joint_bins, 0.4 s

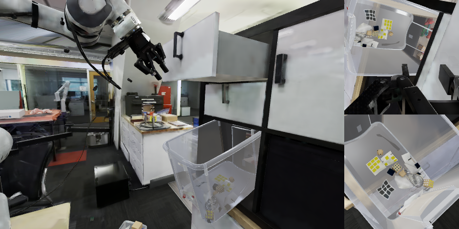R joints 0 -41 8 -134 0 136 83, 488 79 588, 67 1 -74, 71 26 65, 44. Camera 235 -459 521, 48 86 -15, 87 -49 2

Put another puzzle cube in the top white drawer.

117 171 145 98 159 207 171 126
